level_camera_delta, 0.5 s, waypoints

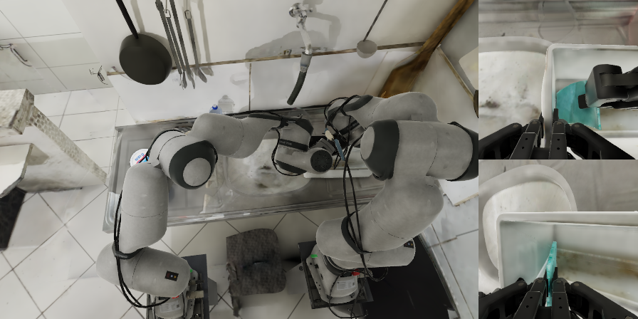R 321 1047 563, -46 89 -3, 89 46 0, 7. L 261 1036 537, 8 88 47, 100 -8 -2, 14. Camera 1135, -2 88 47, 100 2 0

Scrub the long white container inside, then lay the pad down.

R559499501501504482494 L500502496499501500486
